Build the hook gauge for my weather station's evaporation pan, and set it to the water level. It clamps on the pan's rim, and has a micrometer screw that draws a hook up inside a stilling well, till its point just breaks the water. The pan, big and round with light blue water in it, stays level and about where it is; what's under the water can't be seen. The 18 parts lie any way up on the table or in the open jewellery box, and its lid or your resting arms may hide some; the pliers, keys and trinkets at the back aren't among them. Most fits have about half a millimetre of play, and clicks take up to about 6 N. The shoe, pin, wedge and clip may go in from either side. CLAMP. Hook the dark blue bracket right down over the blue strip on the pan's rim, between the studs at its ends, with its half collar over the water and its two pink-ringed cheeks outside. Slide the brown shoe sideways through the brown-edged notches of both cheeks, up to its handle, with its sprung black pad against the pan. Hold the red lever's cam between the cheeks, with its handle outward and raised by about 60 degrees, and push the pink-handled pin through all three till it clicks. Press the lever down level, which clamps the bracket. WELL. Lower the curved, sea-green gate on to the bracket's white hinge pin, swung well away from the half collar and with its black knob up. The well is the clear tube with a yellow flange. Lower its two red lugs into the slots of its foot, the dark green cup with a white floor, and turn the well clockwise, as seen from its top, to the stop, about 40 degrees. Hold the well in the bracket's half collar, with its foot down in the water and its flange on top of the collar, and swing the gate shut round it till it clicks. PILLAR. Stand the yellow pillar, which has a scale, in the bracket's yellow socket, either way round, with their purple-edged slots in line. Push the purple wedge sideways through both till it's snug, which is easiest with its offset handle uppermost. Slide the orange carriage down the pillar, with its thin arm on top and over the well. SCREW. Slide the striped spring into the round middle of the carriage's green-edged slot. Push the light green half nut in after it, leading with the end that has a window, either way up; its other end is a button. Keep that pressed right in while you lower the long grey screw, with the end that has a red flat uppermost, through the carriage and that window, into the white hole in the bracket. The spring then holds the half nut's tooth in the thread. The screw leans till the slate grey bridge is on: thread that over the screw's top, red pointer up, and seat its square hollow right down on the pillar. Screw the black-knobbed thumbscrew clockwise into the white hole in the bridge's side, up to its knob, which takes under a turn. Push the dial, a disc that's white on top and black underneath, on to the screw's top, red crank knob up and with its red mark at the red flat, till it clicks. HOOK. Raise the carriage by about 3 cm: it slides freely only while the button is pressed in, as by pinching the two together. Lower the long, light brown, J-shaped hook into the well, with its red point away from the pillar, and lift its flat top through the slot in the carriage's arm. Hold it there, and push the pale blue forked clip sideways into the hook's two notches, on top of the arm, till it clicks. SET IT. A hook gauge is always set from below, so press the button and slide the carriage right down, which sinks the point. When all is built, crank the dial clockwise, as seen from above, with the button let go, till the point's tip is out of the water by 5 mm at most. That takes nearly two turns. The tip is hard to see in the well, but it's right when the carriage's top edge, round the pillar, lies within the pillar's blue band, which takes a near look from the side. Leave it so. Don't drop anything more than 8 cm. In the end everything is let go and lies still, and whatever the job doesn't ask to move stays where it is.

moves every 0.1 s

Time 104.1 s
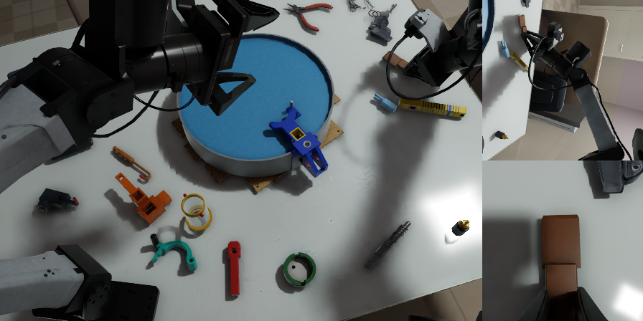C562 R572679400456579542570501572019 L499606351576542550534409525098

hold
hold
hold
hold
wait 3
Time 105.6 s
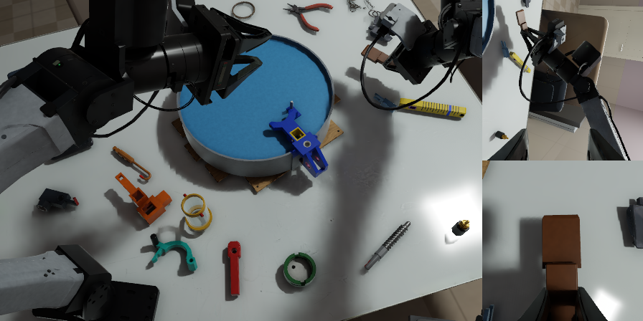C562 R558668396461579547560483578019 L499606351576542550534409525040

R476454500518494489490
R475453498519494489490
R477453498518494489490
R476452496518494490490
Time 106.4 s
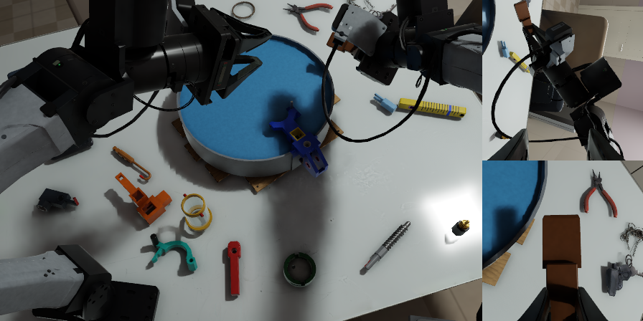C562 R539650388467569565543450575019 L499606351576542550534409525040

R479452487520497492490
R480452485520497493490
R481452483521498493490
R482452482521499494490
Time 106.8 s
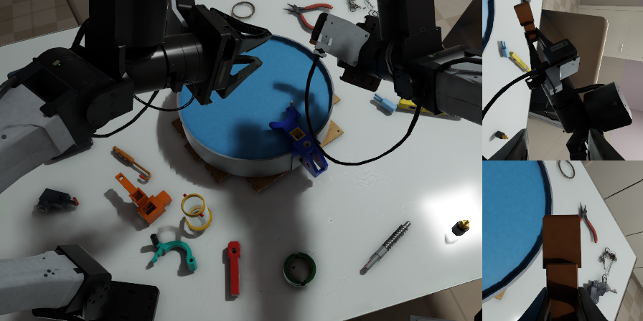C562 R531641382466559573536436568019 L499606351576542550534409525040

R490462489515500495490
R492462488515500496490
R492461484517500497490
R486456477519500497490
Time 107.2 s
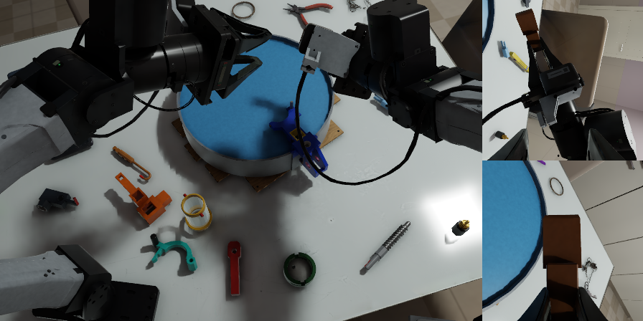C562 R526634376466551580531426560019 L499606351576542550534409525040

R490460484516500498490
R493461483516501499490
R495464480517502499490
R493463476517501500490
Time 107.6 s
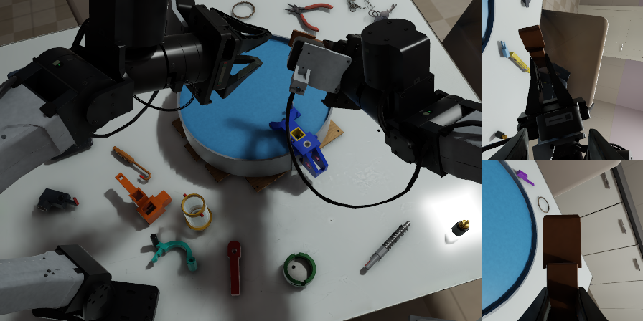C562 R520625367464537586528417548019 L499606351576542550534409525040

R495463480515501500490
R498467485514503501490 L505503504
R498472488513503501490 L509505507
R498476490511503501490 L511508507
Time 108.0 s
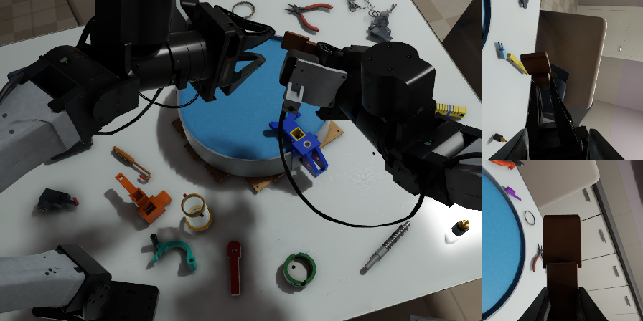C562 R518620361463527589529412539019 L500607352576542550534409524040

R500478492510503501490 L511508504
R500477494509502502490 L509505503
R501478494508502502490 L508505503
R500477494508502502490 L509504502
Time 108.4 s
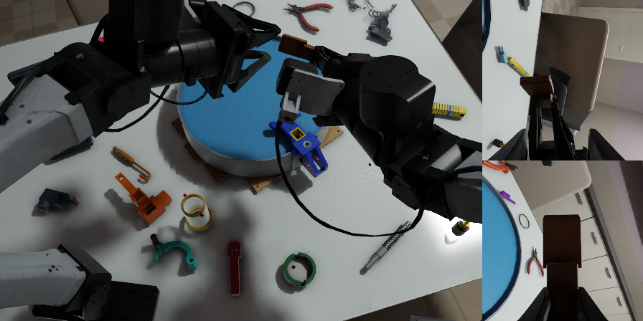C562 R517619358463522590529410533019 L502609355575542550534409524040

R499477494509502502490 L510504501
R500477495508502502490 L510503500
R501481497506502501490 L508502499
R502481499505502502490 L505501498
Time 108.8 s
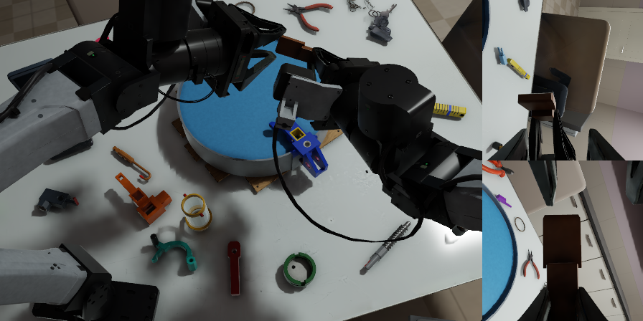C562 R516617356463519591529409530019 L504610356575542550535409524040

R503481500505502502490 L504500497
R502482500505502502490 L504499496
R502482500505502502490 L504500496
R502482500505501502490 L504500496
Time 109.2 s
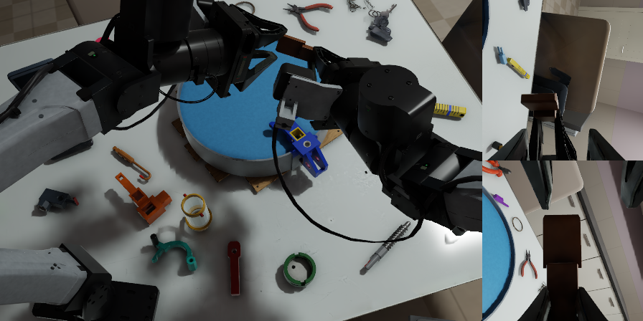C562 R516617356464518592529409529019 L504610356575542550535409524040

R502484500504501502490 L503499498
R501488501503501501490 L502500499
R500492501
R499494501
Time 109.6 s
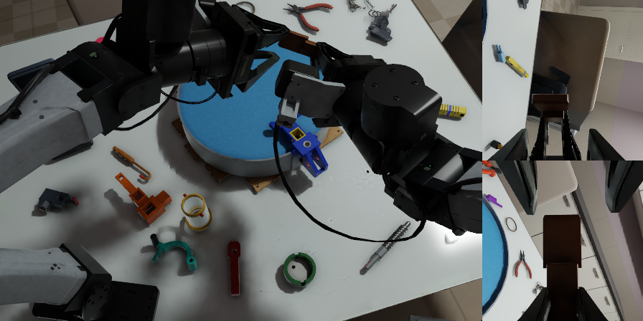C562 R517614356465515592530408526019 L505610356576542550534409525040

R499494501
R499494501
R499495501
R499495501
R499496501
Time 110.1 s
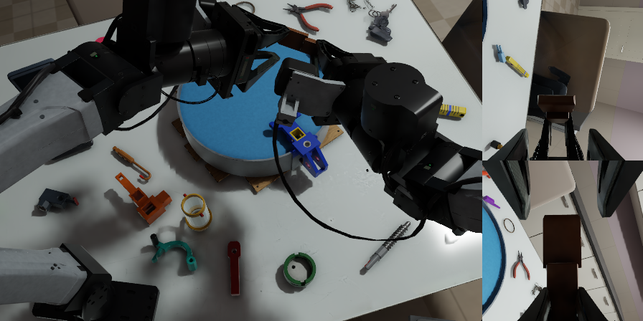C562 R517613356465514593530408525019 L505610356576542550534409525040

R499498501
hold
hold
hold
L506503504501501500506
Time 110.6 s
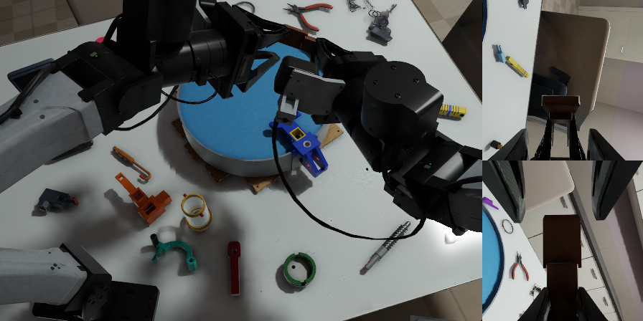C562 R517613356465513593531408525019 L505610356576542550534409524041

L511505507501501500506
L512508507
L510506506500501500500
L508501506
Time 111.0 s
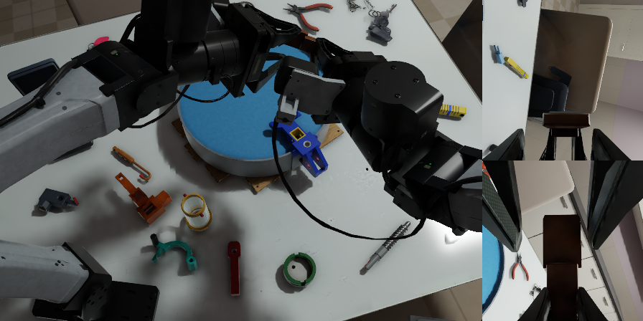C562 R516613356465513593531408525019 L509613358576542549534409524045

L507500506
L506500504
L505500504
L506500504
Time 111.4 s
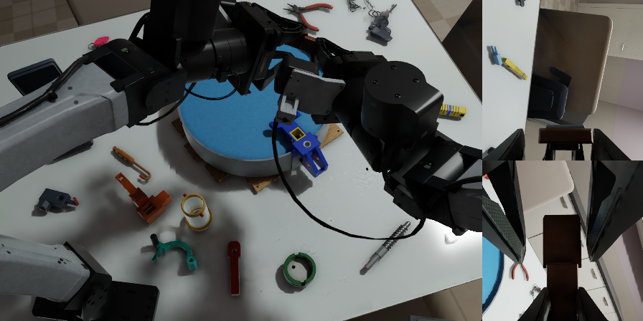C562 R516612356465513593531408525019 L511614360577542549534409524045

L506500505
L505501504
L502500503
L501498502
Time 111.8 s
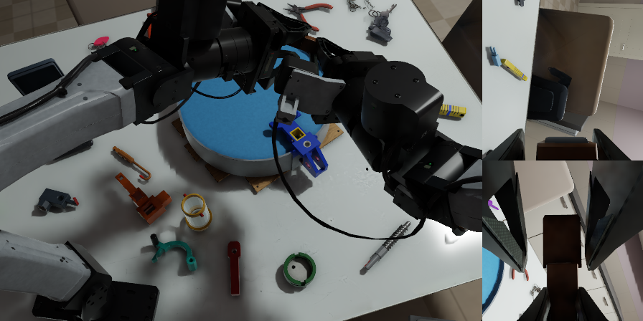C562 R516612356465513593531408525019 L512615360577542549535409524045

L500497501
L500497501
L500498501
L500498501
hold
L500499500501500500468
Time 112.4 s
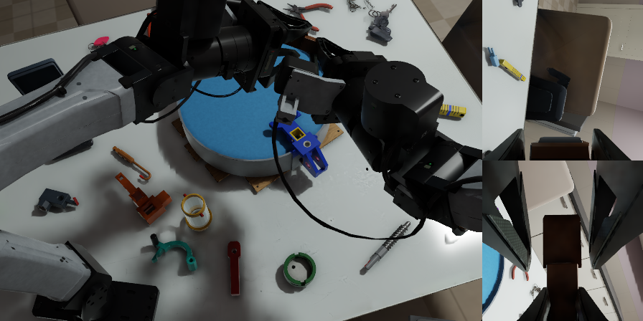C562 R516612356465513593531408525019 L512614361577541549534409524037

L500500500501500500468
L500500500500500500485
L500501500500500500489
L500501500500500500489
L500501500500500500489
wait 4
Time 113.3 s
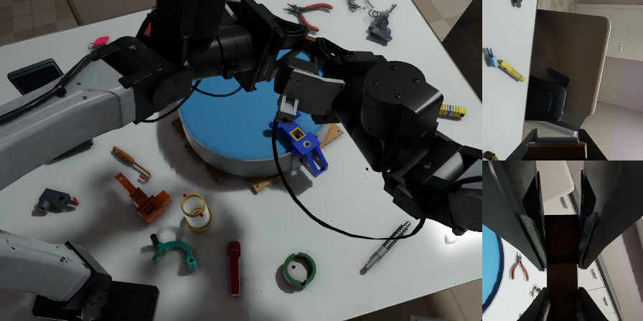C562 R516613356465513593531408525019 L513614361577541549534409523026

R500501500499500500514
R500501500499500500509
R500501500499500500505
L499503499
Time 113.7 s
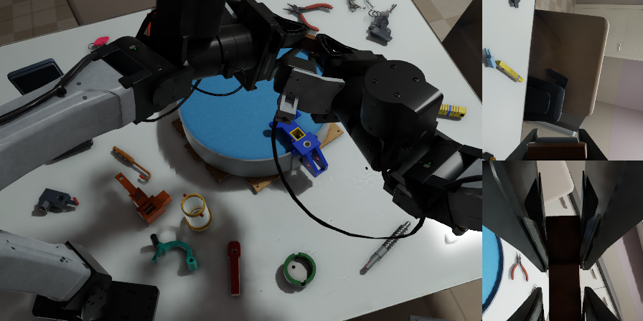C562 R516612356465513593531408525028 L513613361577540550533408523026

L499503499
L499503499
L499503499
L499503499
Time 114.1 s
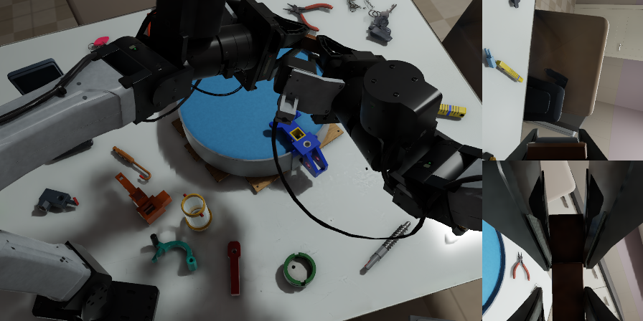C562 R516613356465514593531408526028 L513613361577540550533408523026

L499503499
L499503499
L499503499
L499503499
L499502499
L499503499
L499502499
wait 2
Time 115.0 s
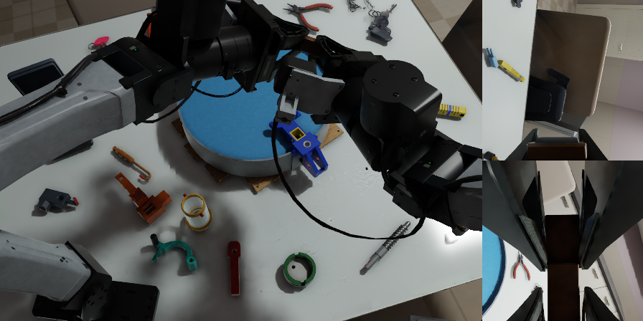C562 R516613356465514593531408526028 L513614361577541549534409523026

hold
R503498493
R505498487
R506496484
R506497486
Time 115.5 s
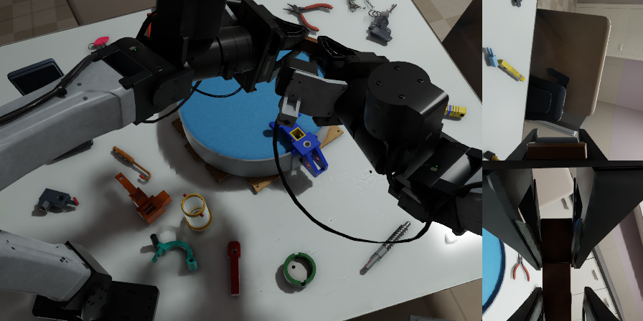C562 R517611354464514592531408526028 L513614361577541549534409523026

R507504487
R508508488
R508510487
R508510487
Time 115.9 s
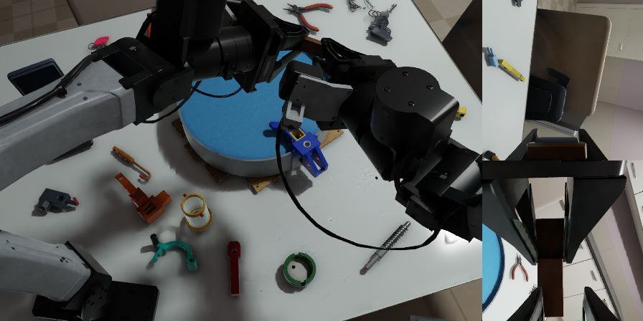C562 R517609351463513592531408525028 L513614361577541549534409523026

R508509487
R508510488
R507510491
R506511493
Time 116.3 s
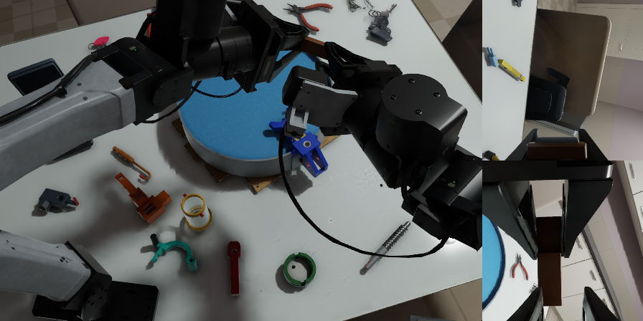C562 R518609349463512592532408525028 L513614361577541549534409523026

R506512495
R506512495
R505511495
R505511495
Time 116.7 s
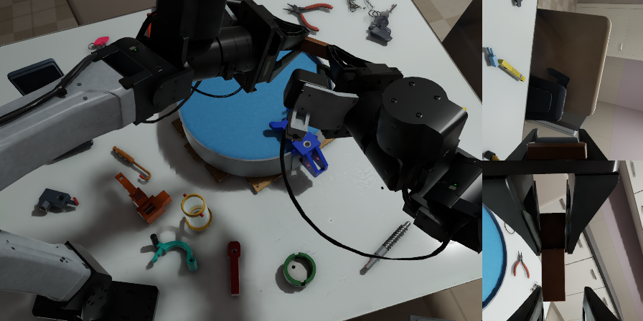C562 R519609349464513592531408525028 L513614361577541549534409523026

R504508497
R503505498
R501502499
hold
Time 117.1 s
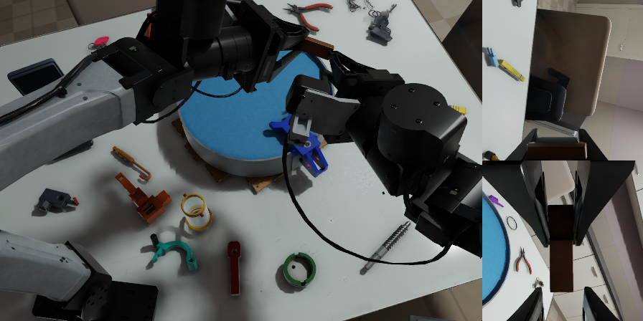C562 R520611348465514593531408526028 L513614361577541549534409523026

hold
hold
R509499492495500505495
R517497485490500509495
R518497488487500514500
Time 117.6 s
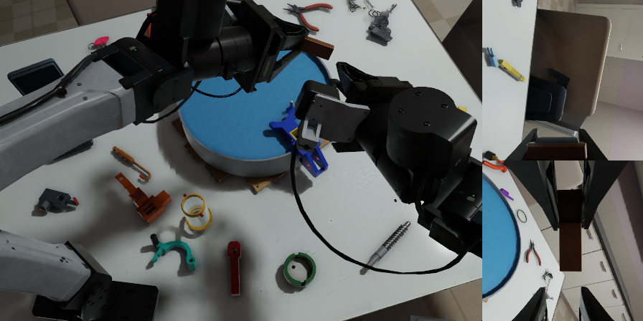C562 R522613345466520592531410531024 L513614361577541549534409523026

R512498496485500517500
R508505504482501517500
R505501507482502519500
R503495508483503521500
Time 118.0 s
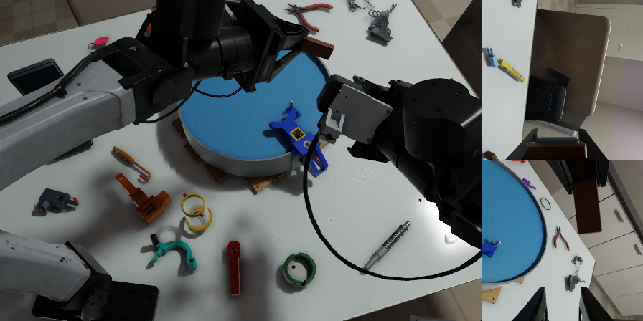C562 R528618343466536587544425549024 L512614361577541549534409523026

R503497508482504520500
R503500508481505519500
R502502508481505519500
R502501508482506519500
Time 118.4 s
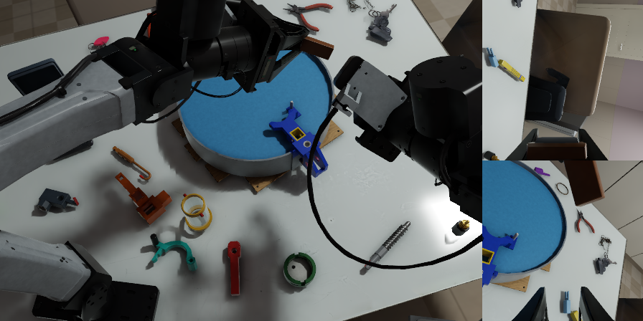C562 R532622344466550580558444559024 L512614361577541549534409523026

R502502508482507519500
R503501507482508518500
R503501507482508518500
R503500507482509518500
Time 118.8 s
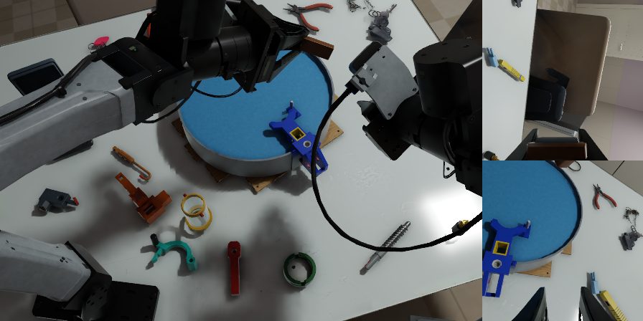C562 R535626344466560573569463562024 L512614361577541549534409523026

R503501506482510518500
R503501505482510518500
R503500505483510517500
R503499505483511517500
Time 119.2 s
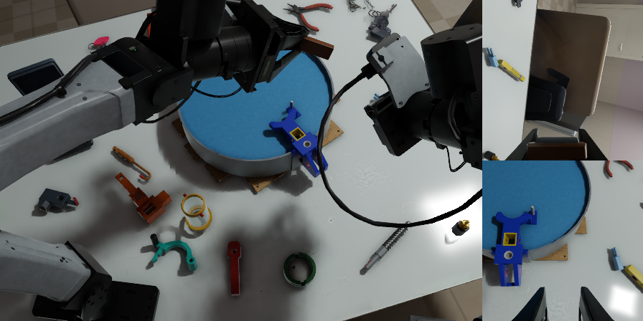C562 R538630343466571562581489557024 L512614361577541549534409523026

R503499505483511517500
R503498505483512517500
R503498505483512516500
R502498505483513516500
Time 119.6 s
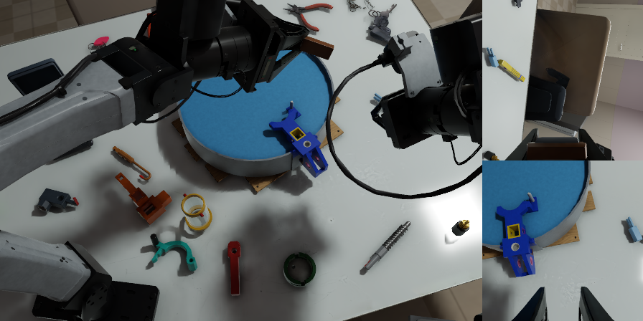C562 R541632342465577553588508547024 L512614361577541549534409523026

R502497505483513516500
R503497504483514516500
R503497504484514515500
R503496504484514515500
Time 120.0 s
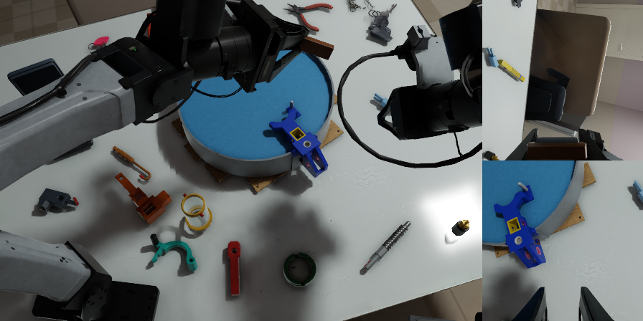C562 R544634341463583541592528527024 L512614361577541549534409523026

R503496504484514515500
R503495505484515515500
R502495505484515515500
R502495505484515515500
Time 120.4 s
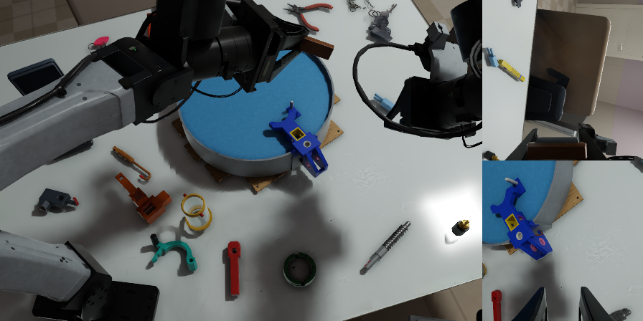C562 R546636340460586533592539508024 L512614361577541549534409523026

R502495504484515514500
R502494505484516514500
R502493505485516514500
R503493506484516514500
